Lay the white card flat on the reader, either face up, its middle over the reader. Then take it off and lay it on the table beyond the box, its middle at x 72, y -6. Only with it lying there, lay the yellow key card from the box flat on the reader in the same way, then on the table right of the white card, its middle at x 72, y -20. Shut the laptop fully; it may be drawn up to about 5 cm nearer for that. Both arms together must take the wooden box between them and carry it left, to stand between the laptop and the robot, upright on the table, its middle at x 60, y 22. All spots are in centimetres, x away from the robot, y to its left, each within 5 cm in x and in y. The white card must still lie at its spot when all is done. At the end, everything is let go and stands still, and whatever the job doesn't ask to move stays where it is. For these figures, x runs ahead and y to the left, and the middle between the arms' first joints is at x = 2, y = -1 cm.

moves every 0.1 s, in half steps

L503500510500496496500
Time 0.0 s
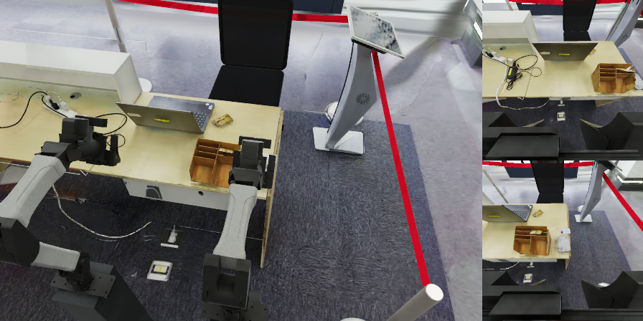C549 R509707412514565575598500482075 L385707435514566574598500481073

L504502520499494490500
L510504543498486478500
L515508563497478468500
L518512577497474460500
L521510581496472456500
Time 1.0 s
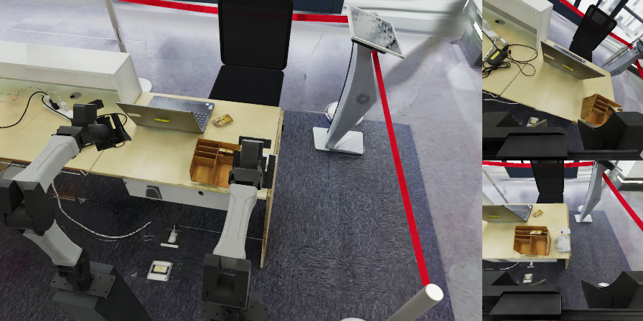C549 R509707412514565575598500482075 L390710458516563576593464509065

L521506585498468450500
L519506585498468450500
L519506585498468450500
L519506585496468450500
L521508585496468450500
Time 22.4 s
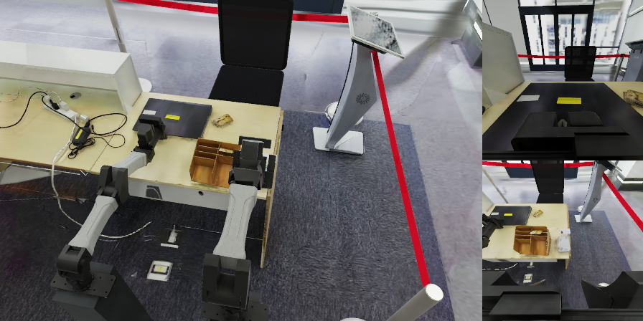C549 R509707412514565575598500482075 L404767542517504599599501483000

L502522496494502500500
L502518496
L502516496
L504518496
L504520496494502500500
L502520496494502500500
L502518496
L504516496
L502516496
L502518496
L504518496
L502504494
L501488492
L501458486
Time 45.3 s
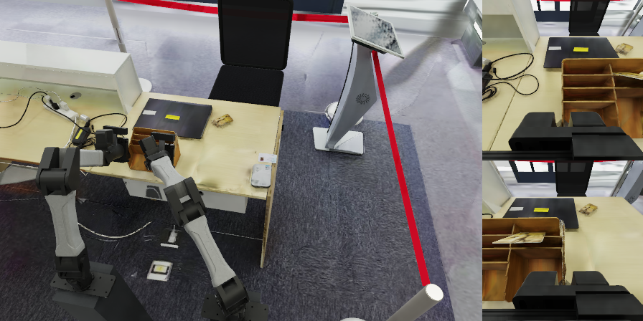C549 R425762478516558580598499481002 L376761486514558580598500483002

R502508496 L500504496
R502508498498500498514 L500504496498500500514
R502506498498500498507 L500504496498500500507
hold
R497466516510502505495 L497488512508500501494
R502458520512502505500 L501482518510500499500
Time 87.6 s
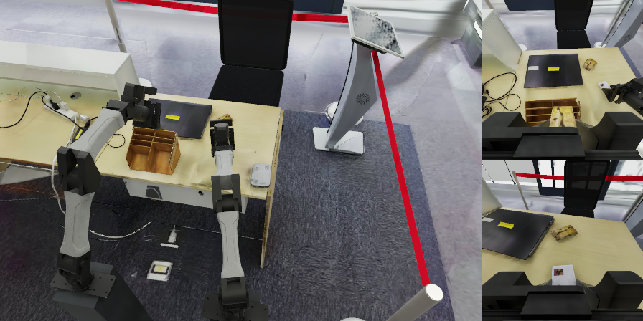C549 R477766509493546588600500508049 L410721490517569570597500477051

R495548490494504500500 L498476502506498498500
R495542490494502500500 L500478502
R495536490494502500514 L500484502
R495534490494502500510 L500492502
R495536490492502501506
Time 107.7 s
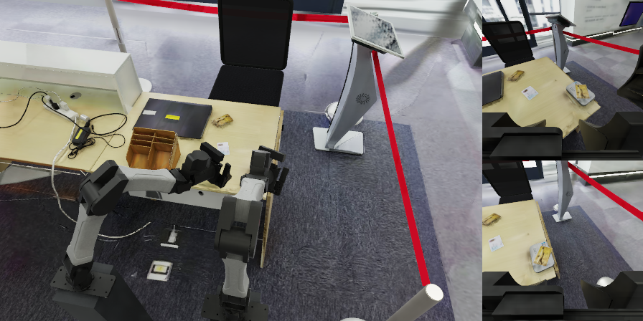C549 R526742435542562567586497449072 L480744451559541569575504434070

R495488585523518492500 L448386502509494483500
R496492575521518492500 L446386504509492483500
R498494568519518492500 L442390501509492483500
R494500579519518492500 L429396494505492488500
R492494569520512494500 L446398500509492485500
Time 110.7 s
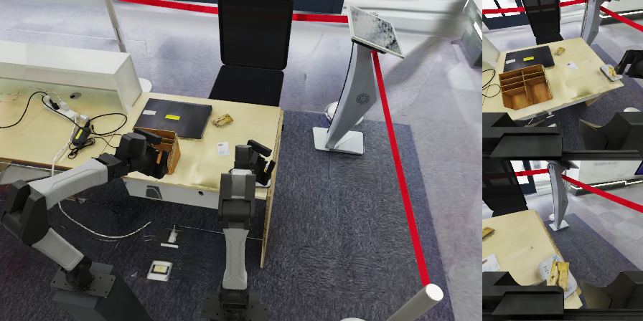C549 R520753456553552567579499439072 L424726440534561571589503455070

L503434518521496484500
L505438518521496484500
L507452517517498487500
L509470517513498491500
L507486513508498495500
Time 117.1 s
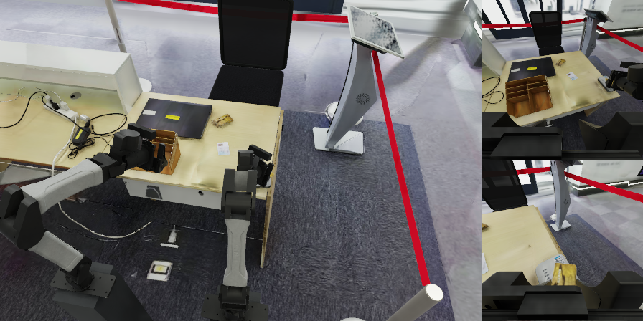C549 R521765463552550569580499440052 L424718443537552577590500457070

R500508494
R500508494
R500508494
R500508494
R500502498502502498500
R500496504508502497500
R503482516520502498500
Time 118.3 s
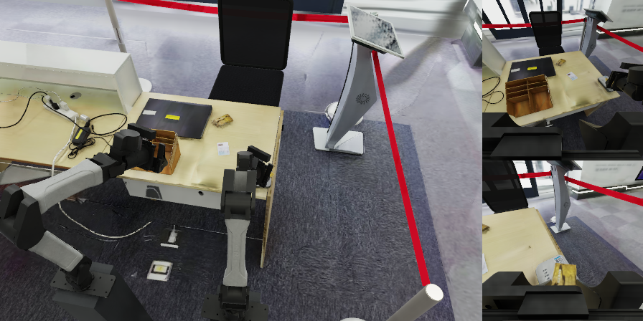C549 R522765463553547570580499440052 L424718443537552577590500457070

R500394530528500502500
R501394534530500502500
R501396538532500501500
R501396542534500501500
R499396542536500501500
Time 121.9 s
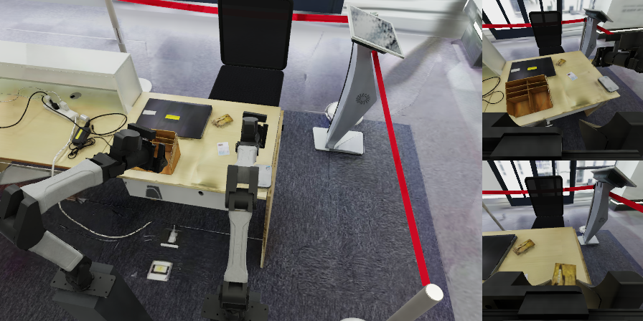C549 R513746499518543589598502479052 L424718443537552577590500457070

R474576524472468496500
R482598503474478498500
R491608491476486498500
R496612478480492500500
R499604482484494499500
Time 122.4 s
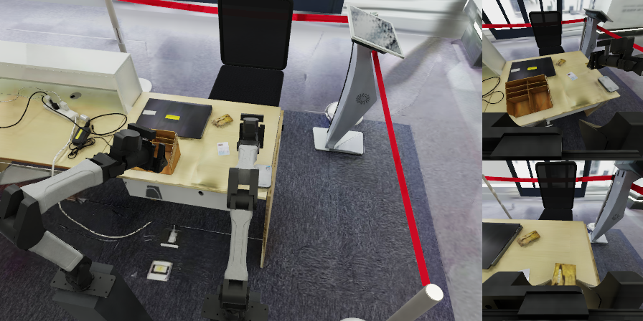C549 R510756503509549587599501490052 L424718443537552577590500457070

R501596484488496499500
R501588488492498499500
R501582490494498498500
R501574490494498498500
R501564492
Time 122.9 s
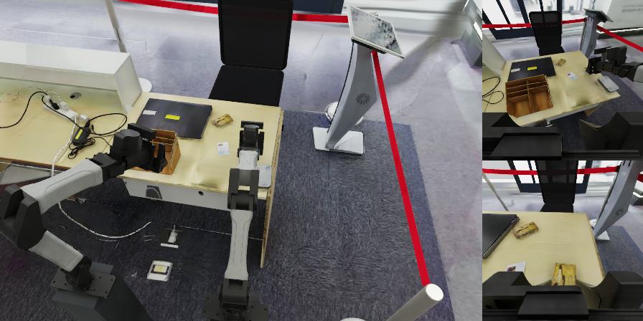C549 R510765502508551586600501490052 L424718443537552577590500457070

R503558490
R503550490
R503546490494500498500
R503544488494500498514
R503546488494500498507
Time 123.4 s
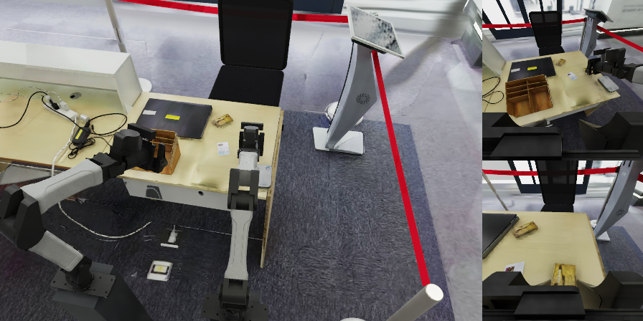C549 R510766503508550586600501491059 L424718443537552577590500457070

R503546486492500499500
R503546486492500499494
R503542486492500499505
R501532490494500498500
R502514494
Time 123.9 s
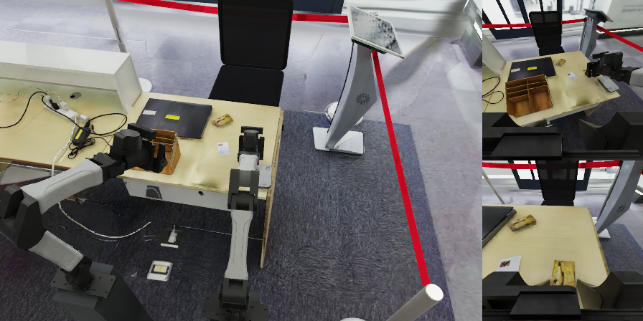C549 R510771501508553585600501491058 L424718443537552577590500457070

hold
hold
R500502498498500500514
R500502498498500500514
R500502498498500500507
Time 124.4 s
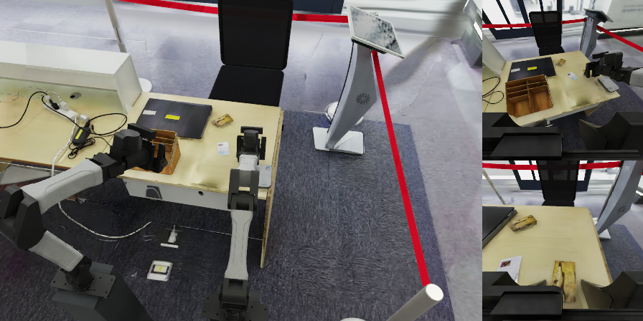C549 R510771501507552585600501491073 L424718443537552577590500457070

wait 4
R500492498
R500480498
R500456498
R500430498
R500406500
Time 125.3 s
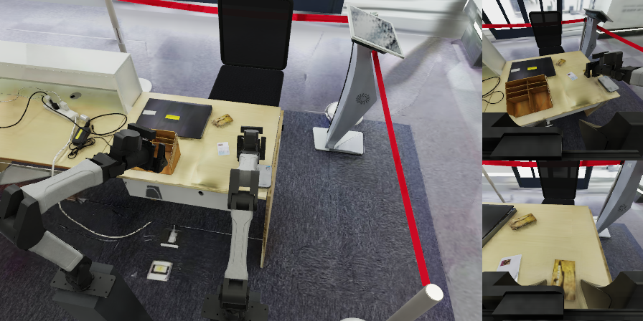C549 R510771500507555583600500492072 L424718443537552577590500457070

R500382502
R502376498508500499500
R501374492512502499500
R501366466514502499500
R503368440514502499500
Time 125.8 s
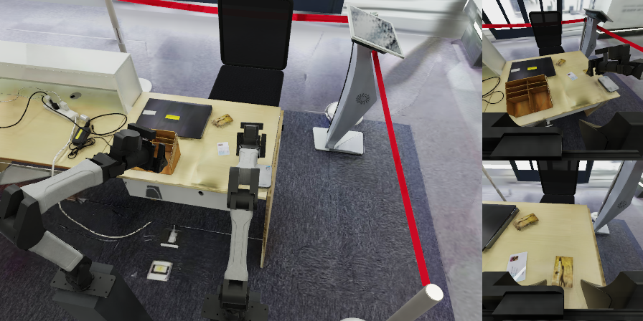C549 R509764493507560580600500491072 L424718443537552577590500457070

R503366419514504499500
R506356423520504498500
R506348427522504498500
R506346427524504498500
R504354425522504498500
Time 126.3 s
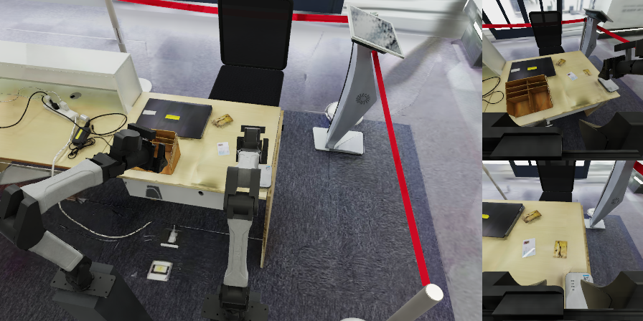C549 R510749472508562578599500490072 L424718443537552577590500457070

R504366421520504498500
R503390442518504499500
R502412456516502499500
R502438478512502499500
R499458488508502499500
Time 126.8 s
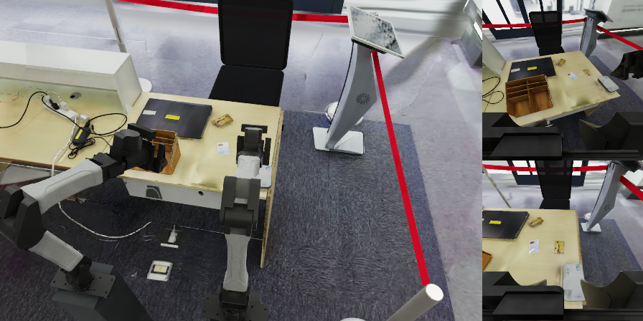C549 R510737462509559581599500488072 L424718443537552577590500457070

R500462496508502499500
R498462498508500499500
R498460498510500499500
R498460500510500499500
R498460500510500499500
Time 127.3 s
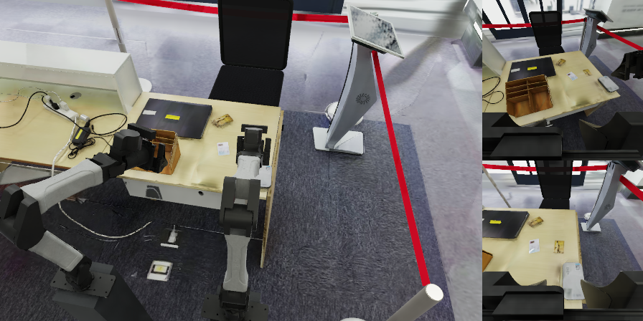C549 R510736461509559580599500488072 L424718443537552577590500457070

R500466502508500499500
R500480502
R500494504
hold
R498502502
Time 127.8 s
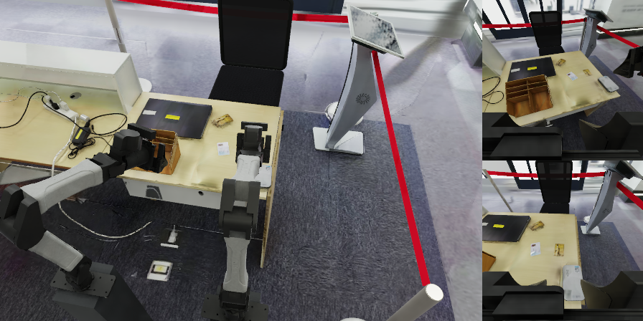C549 R510732461510556582599500488072 L424718443537552577590500457070

R500502502
R500502502
R500502502
hold
hold
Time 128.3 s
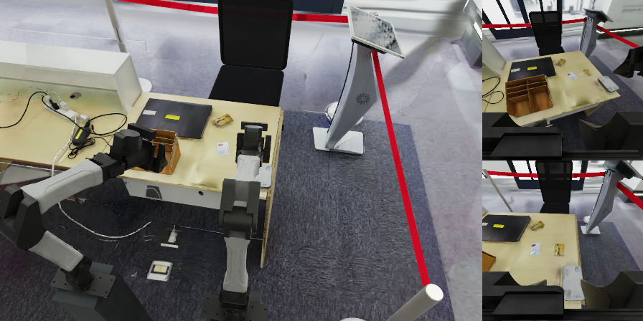C549 R510732461510556582599500488072 L424718443537552577590500457070

hold
hold
hold
hold
hold
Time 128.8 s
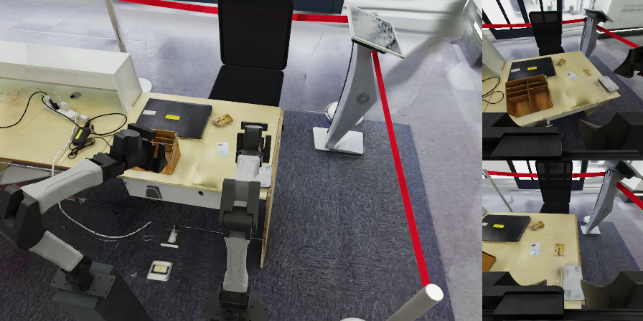C549 R510732461510556582599500488072 L424718443537552577590500457070

done
